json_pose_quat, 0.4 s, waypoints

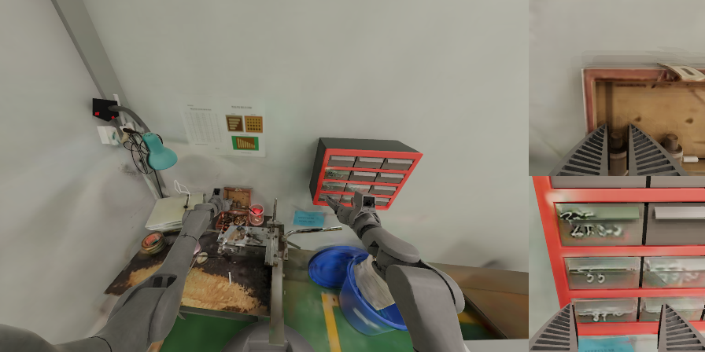R 550 -309 319, 94 -13 -31, -13 -99 0, 99. L 769 250 113, 84 -9 -53, -10 -100 0, 22. Base. Camera 57 27 757, 84 0 -54, 0 -100 1
{"right": {"position": [0.550, -0.309, 0.319], "rotation": [0.038, 0.808, -0.055, 0.585], "gripper": 0.099}, "left": {"position": [0.769, 0.250, 0.113], "rotation": [0.026, 0.874, -0.043, 0.483], "gripper": 0.022}, "base": [0.000, 0.000, 0.000]}

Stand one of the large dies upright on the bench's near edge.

{"left": {"position": [0.771, 0.251, 0.112], "rotation": [0.023, 0.873, -0.042, 0.486], "gripper": 0.000}}
